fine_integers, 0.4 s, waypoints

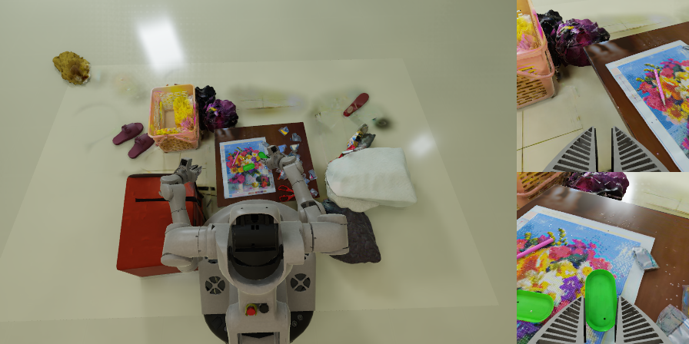R 651 -67 46, 57 36 -74, 52 -86 -2, 36. L 553 312 133, 66 -22 -72, -32 -95 1, 17. Camera -189 -2 1484, 46 -1 -89, -4 -100 0
65080,-6729,4616,-26519,-7272,-10200,3610,55328,31172,13281,27653,-4486,11164,1700

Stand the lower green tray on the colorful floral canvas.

67308,-3489,4562,-28044,-5091,-9801,2610,55317,31155,13273,27650,-4501,11175,1814
